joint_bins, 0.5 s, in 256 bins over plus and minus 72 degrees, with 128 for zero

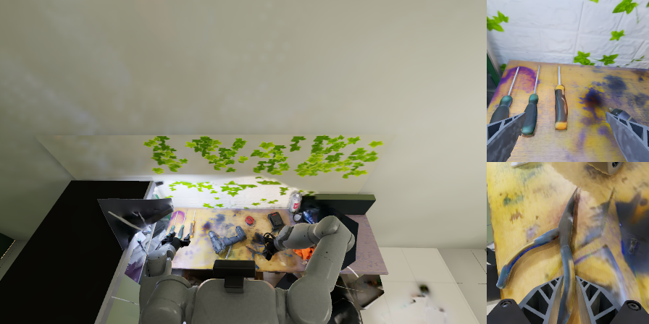R joints -8 -56 -56 -83 83 1 20, 331 -108 17, -3 52 -85, 90 -36 -25, 11. L joints 122 -69 -111 -116 -26 38 -14, 374 332 152, 79 -9 -60, -4 -99 10, 77. Camera -103 -43 1277, 67 4 -74, 3 -100 -3

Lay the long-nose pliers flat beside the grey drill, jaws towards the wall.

152 140 127 105 128 142 129 0 128 128 128 128 128 128 128 255
